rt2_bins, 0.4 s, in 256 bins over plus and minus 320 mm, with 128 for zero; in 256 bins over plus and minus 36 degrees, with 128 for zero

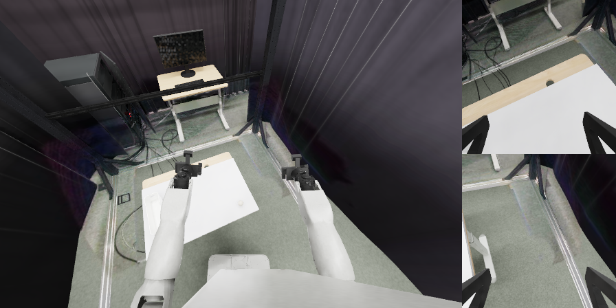R 582 -284 397, 76 -7 -65, 1 -99 13, 90. L 595 287 425, 80 7 -60, -1 -99 -14, 89. Base. Camera 161 58 1139, 58 0 -82, 0 -100 0

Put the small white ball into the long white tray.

0 128 128 128 128 128 128 2 128 128 128 128 128 128 3 136 127 124
